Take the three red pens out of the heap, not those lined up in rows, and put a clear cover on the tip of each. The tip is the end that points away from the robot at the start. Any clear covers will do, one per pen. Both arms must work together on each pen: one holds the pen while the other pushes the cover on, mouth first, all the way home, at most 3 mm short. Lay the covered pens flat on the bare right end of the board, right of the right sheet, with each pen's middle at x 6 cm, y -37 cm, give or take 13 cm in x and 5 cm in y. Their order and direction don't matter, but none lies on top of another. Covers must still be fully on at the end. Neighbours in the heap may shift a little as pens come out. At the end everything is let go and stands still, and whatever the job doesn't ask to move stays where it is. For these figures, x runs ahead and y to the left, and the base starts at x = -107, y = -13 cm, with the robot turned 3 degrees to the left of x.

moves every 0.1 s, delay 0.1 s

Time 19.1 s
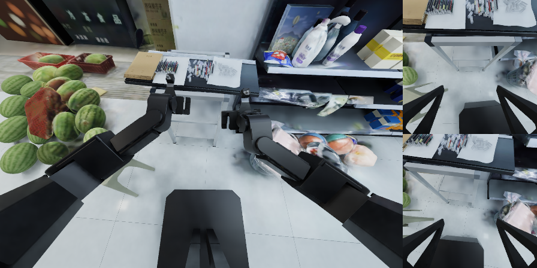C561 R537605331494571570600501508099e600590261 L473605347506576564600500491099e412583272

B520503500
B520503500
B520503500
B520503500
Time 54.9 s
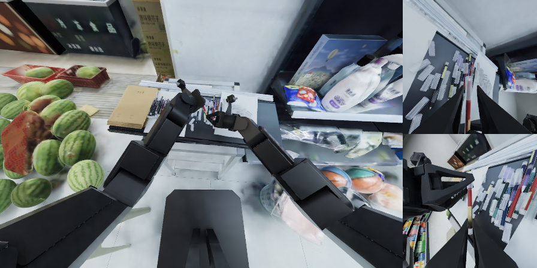C561 R506614336423540550561569538008e592598252 L501610356549559564571431510025e437599265

R503500500500500499500 L491490488499500505500
R507500501500501498500 L489488480499501510500
R518500502500503495500 L496492478500503513500
R526500502501505493500 L504495481501503513500
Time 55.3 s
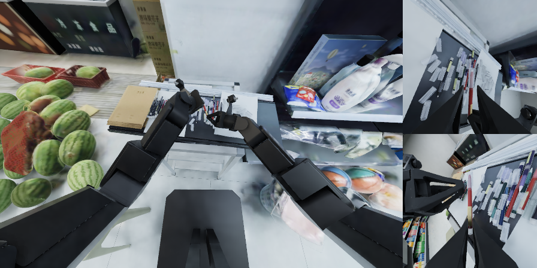C561 R508615337425542551563569536008e593598252 L499608350544566561577437513025e435598266

R532497502502506492500 L508498486500503512500
R534498500502506491500 L507500489500503511500
R530501497501505492500 L503500493501502509500
R530503495500505492500 L503502493500502509496
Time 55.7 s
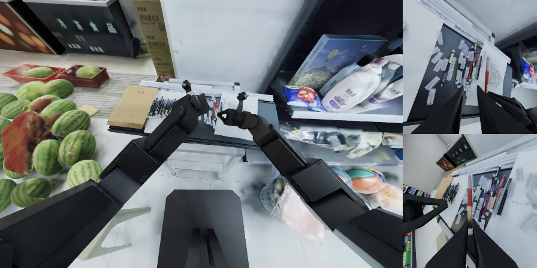C561 R521615340435549559573560531008e599595251 L503609344536572559585449511025e435596270

R532503497500506491500 L502503493500502509500
R536502498501506490500 L504503494500502509500
R524502497501504494500 L500502497500501507500
R523503495500504494500 L502503497500501507500
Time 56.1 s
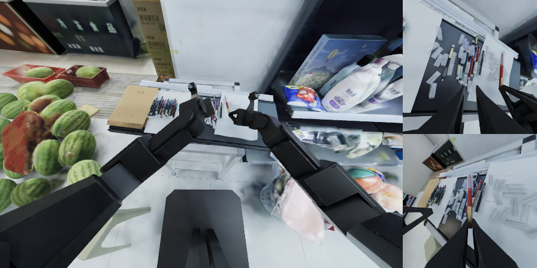C561 R534615341447555564582551524008e605592248 L506610340530577557590458509021e436594274

R528505496499505492500 L502505497500500509500
R537504497500506490500 L506507495499502509500
R525502498500504493500 L503504498500501506500
R522504496500504494500 L505503498500501506500
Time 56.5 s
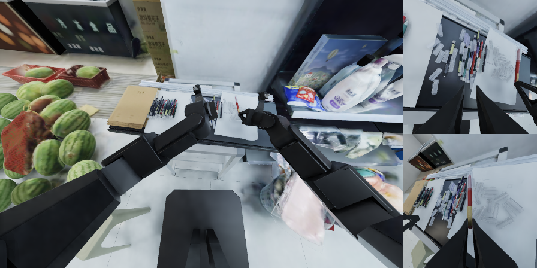C561 R546616342458560568589542517008e610589246 L507612338523580556594467508021e437591278

R527505497500505492500 L508505495499501508500
R537506497500506490500 L512505494499502509500
R525503498500504493500 L509502497500502506500e512499504
R524505497499504493500 L508504498500502506500e512501501
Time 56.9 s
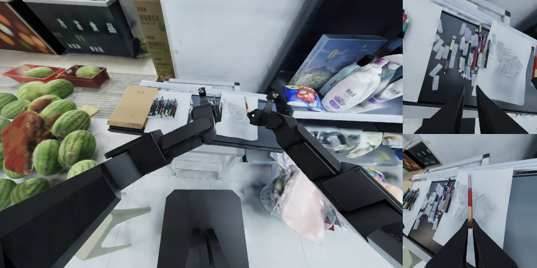C561 R558617343470564571594533510008e614587244 L509614336516583554597477507021e440589282

R529508498499506492500 L508509495498500506500
R538509498499507490500 L509513492498501508500
R526509497499504493500 L508507495499502506500
R528512497498505493500 L507505499501501506500
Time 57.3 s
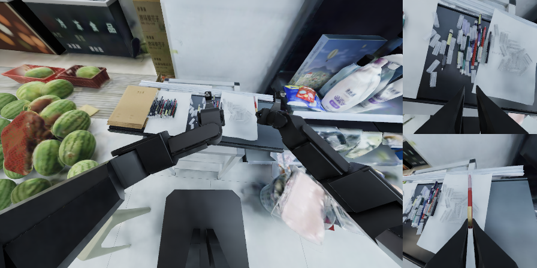C561 R568617344481565573597524504008e617584243 L512618332510585551599485506021e444588283

R534515498497507491500 L507508499501501508500
R542516499497508489500 L511514495499502509500
R530513498497505492500 L508508499500501506500e514501499
R524514498497504494500 L504507502500500504500e509505495
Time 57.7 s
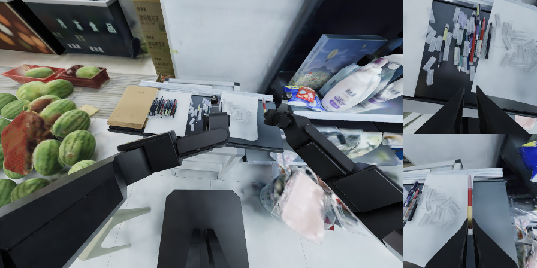C561 R580620344494568573599514495008e619582243 L514622331502586551600495504021e448587285

R523513500498504494500 L502510501
R526515500497505493500 L502514497498500502500
R524513500497504493500 L502511497
R518509501498503495500 L502507500499500502500
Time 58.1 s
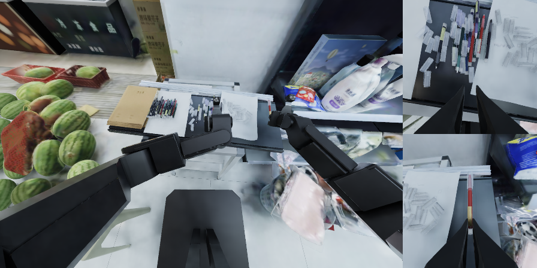C561 R588624345503570572599507489008e620581243 L515625332500586551600498503021e451588284

R514506501499502496500 L502506499
R510505501499501496500 L503504499
R508506501499501497500 L502503499
R507508501 L502505499
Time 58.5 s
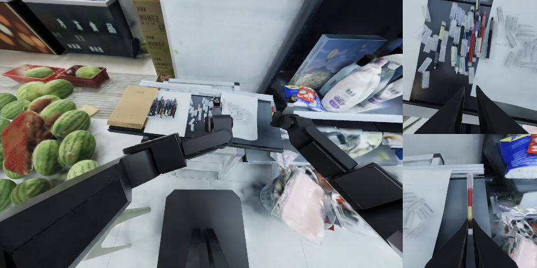C561 R592626345507570571599504487008e620581243 L515626332499586551600500503021e452589284

R506509500498500498500 L502506499
R506510500497501498500 L502506499
R504509501498501498500 L501505500
R501507500 L501503499
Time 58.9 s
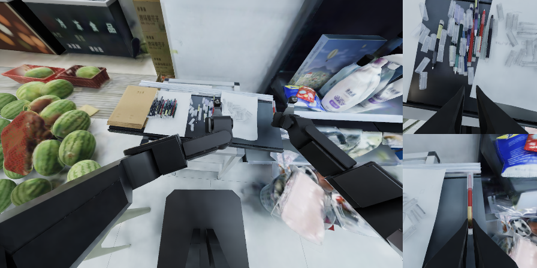C561 R595628346509571570599502485008e620581244 L516628332499586551600500503021e452589283

R499505499 L501502499
R497504499 Le503503495
R497503500
R497504499
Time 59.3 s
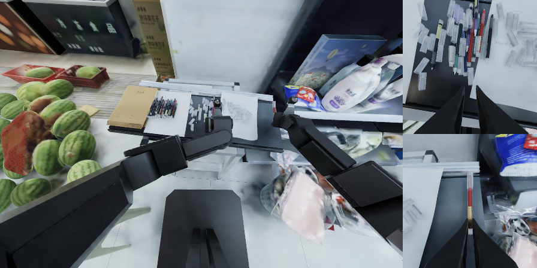C561 R596628346510571569599502484008e620580244 L516628332499586551600500503021e452590282

R498503500
R498503499
R498501500
R497501500
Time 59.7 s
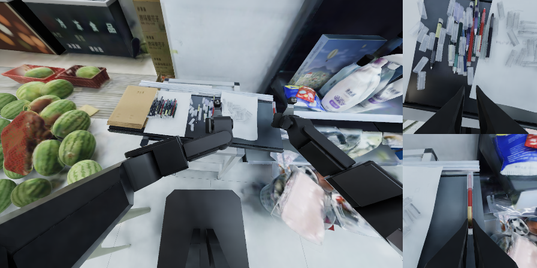C561 R596629345510571569599500485008e620580244 L516628332499586551600500503021e453591282

R497500501
R498500500
hold
hold
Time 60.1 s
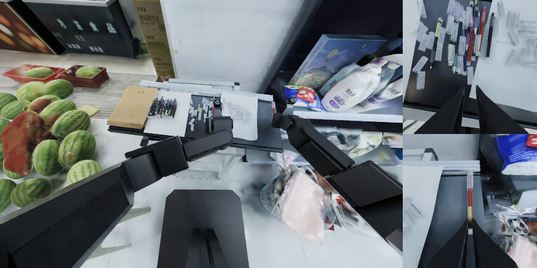C561 R595629346510572569599500485008e620581244 L516628332499586550600500503021e453591281

hold
R499502501499500500500 L501502501500499501505
R499504502498500500500 L502506502500498501505
R501508504496500501500 L502509502
R502510505495500501500 L501511501500498500500
R503510505495500501500 L499513500
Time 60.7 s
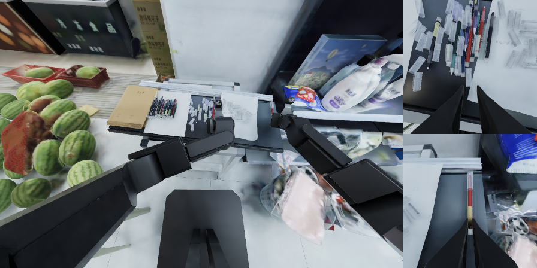C561 R595631347510574567599500485008e619581246 L517630333497586551600500505025e455592280

R501511504495500501500 L500513500499498500500
R501509503496501501500 L499510500
R501508502497501501500 L500508500
R500508498497501501500 L499506499
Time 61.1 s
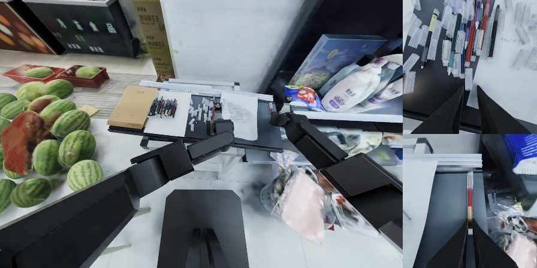C561 R596633349510576564599499485008e618581249 L517634333496586552600500507025e456593278

R500508496497501501500 L498506498
R499508496498500501516 L498506499
R499508496498500501516 L498506500
R499507495498500502511 L498506502
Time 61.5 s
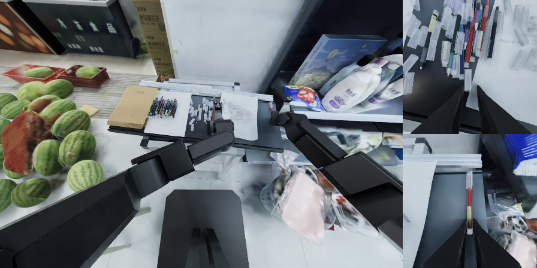C561 R596633350511576564599499485016e618581250 L517634334497585552600500507025e457594277

R497508495497499502500 L497506503
R497505495497500502500 L497506502498500501495
R498502495 L496506501498500501495
R500500500500500500500 L500500500500500500492 B500500500
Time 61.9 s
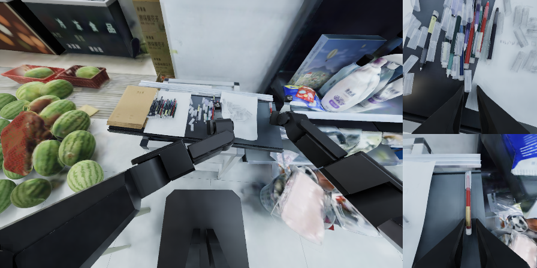C561 R596633350510577563599500484022e618580250 L517634334497586552600499507022e457594277

R500500500 L500500500500500500492
R500501498 L500500501501501500492
R500501498 L500501500500501500494
R501501498 L499501499499500500495
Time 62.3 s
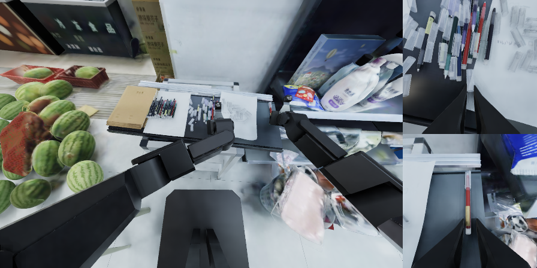C561 R596633350510577563599500485022e618580250 L518634334497585552600499507012e457594277

R501501498 L499501499499500500495
R501501498 L499500500500500500495
R501501498 L499500500500500500506
R501501498
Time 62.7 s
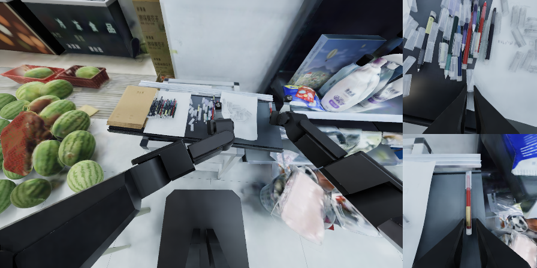C561 R596633350510577563599500485022e618580250 L518634334498585552600499506011e457594277

R501498499 L499497500
R501495499 L499494500
R500486500 L495485505501499498500
R499479499 L492477509503499496500
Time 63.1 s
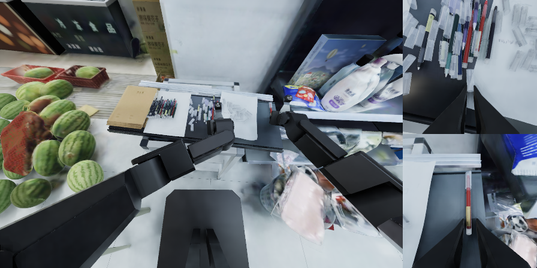C561 R596633350510577563599500485022e618580250 L518634333498586550600498507011e456594277

R491464499 L480466524507498491500
R486453499 L466461536510496487500
R472456502504497499495 L461466536509494487500
R465464503504497499495 L468474528507495488500
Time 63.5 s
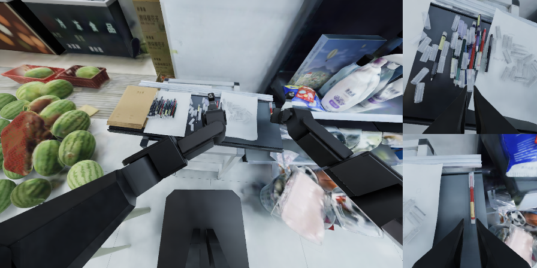C561 R592625347511580560598500483022e619579251 L512623341509582556598484509011e450594277

R460474501503497500492 L476478523507496488500
R453482501503497501492 L474483521506496489500
R451485501503497501493 L469485521505495490500
R453486501503497501495 L468484524506495490500
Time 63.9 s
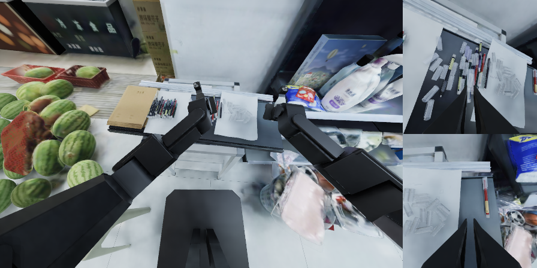C561 R580619346512579560599498483011e615581255 L505616351520575563593466511011e443595274

R469487502503497501500 L477489515504497494500
R470488503503497502500 L477491514504496495500
R468488502 L477488518505497492500
R455488502502497501500 L470486522506495490500
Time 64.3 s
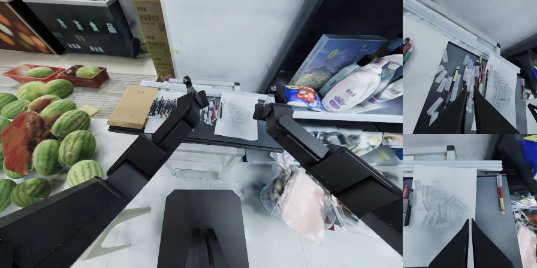C561 R569618345511579560599499484004e610584259 L499611357527569568588454511011e439596271

R465489502502497501500 L474491516504496495500
R470489502503498501500 L475495514503496496500
R469490501 L476493518504497493500
R456491501502497501500 L468491523504495491500
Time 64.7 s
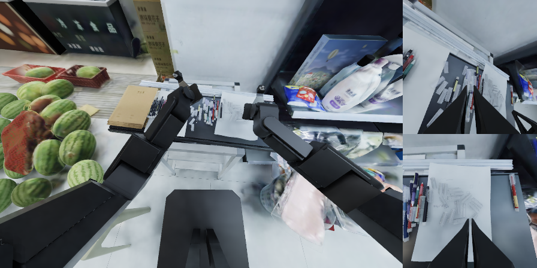C561 R557618345510579560599499484004e603586264 L493607364534560572581443510011e437597270

R468492502502497501500 L473495516503495496500
R474492503 L477497512502496498500
R473494503 L483495512503498496500
R459495503501498501500 L479494514503497495500
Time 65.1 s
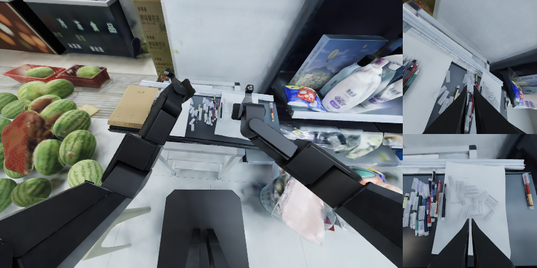C561 R544617344509579561599500486004e595588269 L488604369537554576575435510011e436597268

R472496503 L481497510501497499500
R478497503 L485498507501497500500
R475498504 L488497506
R460498503 L488497506501499499500
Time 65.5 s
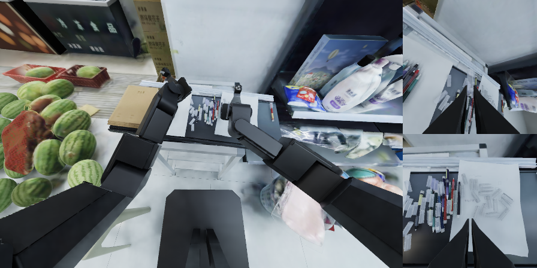C561 R533617344507579561599500487004e586590273 L484604372537551577572432511011e435597268

R472496503 L490497504
R479503507500499500500 L489498504
R482509511e480498509 L490498503
R475511510 L490498503
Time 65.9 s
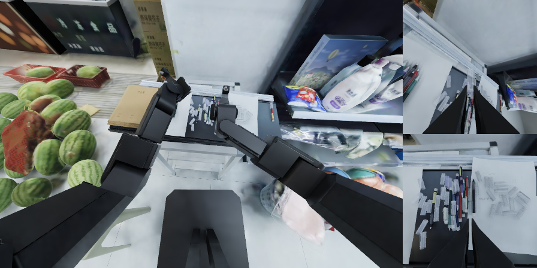C561 R522619345506579561599501489004e577591276 L484604372539550577571430510011e435597268

R481504507 L490497503
R494508507 L491497503
R502510509 L492497503
R503512507 L497497502
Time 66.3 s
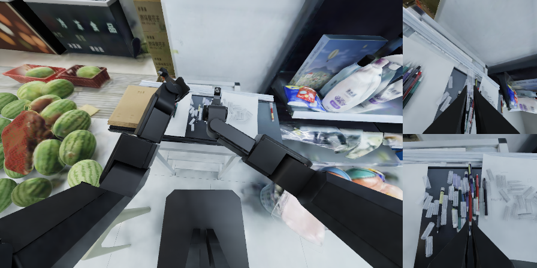C561 R515623347506579561599501490004e571592277 L482604372538551578571431511011e434597268

R501509505 L498497502
R501510502 L499498501
R501511500
R501511499
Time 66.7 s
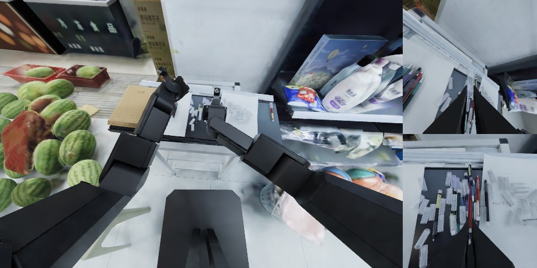C561 R516626350506578562599500490004e569592277 L482604373537550578571431510011e434597268

R501509499
R500508499
R501508499
R501506498
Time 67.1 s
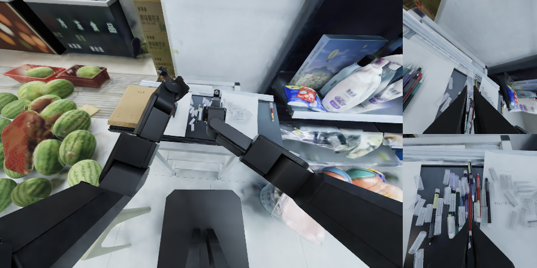C561 R516628351506578562599500490004e569593276 L482604373537550578571431510011e434597268

R501504498
R500502498
R500502498
R500502498
R500502498
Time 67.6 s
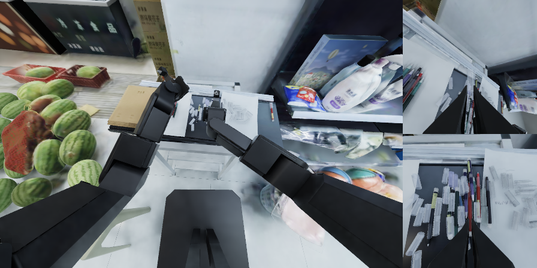C561 R516629350507579562599500489004e569593276 L482604373537550578571431510011e434597268

R500501498
hold
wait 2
R500502500500499500495
R499504500500498500495
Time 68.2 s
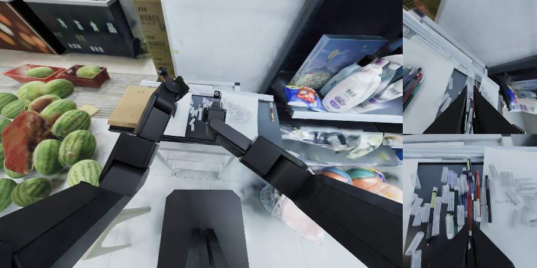C561 R516630350506579561599501489002e568594275 L482604373537550578571431510011e434597268

R500506499500498500506
R502506499500498499506
R503504500500499499506
R504501501500500499505
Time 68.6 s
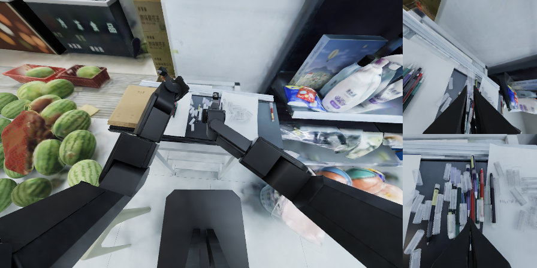C561 R515632350504579561600501492000e568594274 L482604373537550578571431510011e434597268

R504500501
R504500501
R504500501
R504500501
R503500501
R503500501
R503500501
R503500501500501500505
R503500501
R502500500
R502500500
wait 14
R502500500
R503500500
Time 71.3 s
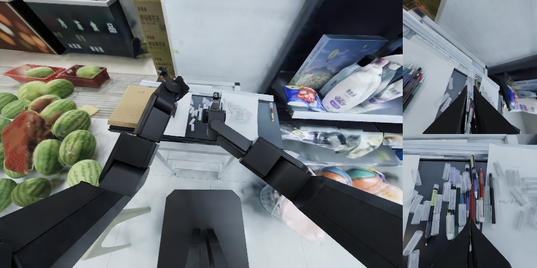C561 R515632350504579562600501492000e569594274 L482604373537550578571431510011e434597268

R505499499
R504499499
R502499498
R499500498
